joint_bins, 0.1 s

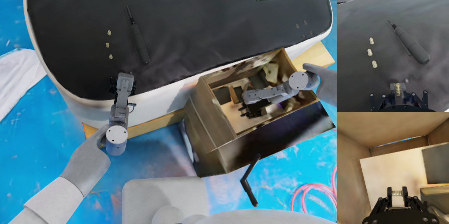R joints 80 46 -125 -64 34 -11 50, 420 -284 731, -7 35 -93, 98 18 -1, 19. L joints -14 41 53 -89 -43 -7 33, 531 206 809, 96 -9 -27, -11 -99 -9, 10. Camera 154 193 1486, 33 -19 -92, -8 -98 17

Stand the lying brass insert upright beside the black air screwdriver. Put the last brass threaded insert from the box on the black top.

131 129 129 122 130 137 127 0 125 132 129 126 129 137 122 0
